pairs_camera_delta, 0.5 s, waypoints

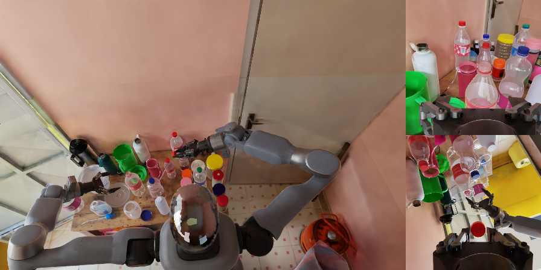R -127 89 1099, -91 28 31, -8 61 -79, 29. L -460 243 1266, 74 -11 66, 55 66 -51, 101. Camera 1407, -2 -56 -83

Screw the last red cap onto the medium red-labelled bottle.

R: position x=-1 y=-1 z=-7 rotation rx=+6.1 ry=+1.9 rz=-1.4 grip=-17 | L: position x=-3 y=+19 z=+18 rotation rx=+1.0 ry=-0.7 rz=+0.0 grip=+1
